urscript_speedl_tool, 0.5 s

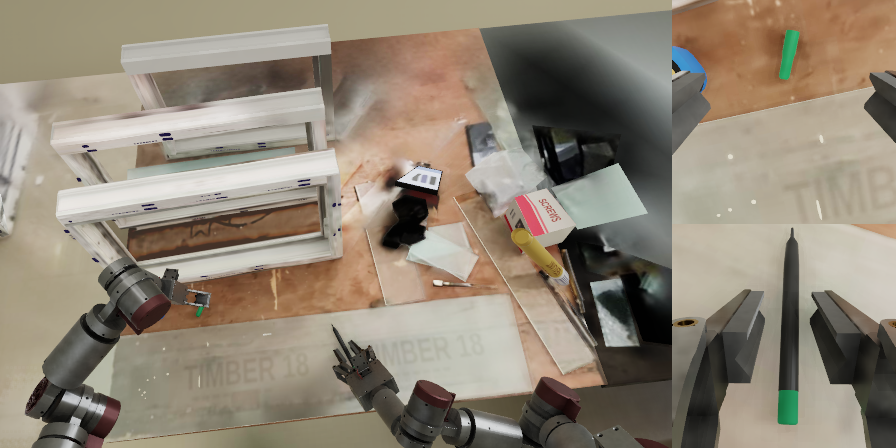R -7 1203 333, -34 69 64, 87 -2 49, 27. L -374 1109 424, 1 97 23, 99 1 -11, 81. Camera 1226, -2 87 49, 100 2 0

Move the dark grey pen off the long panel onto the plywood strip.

speedl(in_tool([-0.002, 0.001, -0.003, 0.00, 0.00, 0.00]), a=5) # right
rq_move(255) # right
speedl(in_tool([0.000, 0.000, 0.000, 0.00, 0.00, 0.00]), a=5) # left
rq_move(1) # left
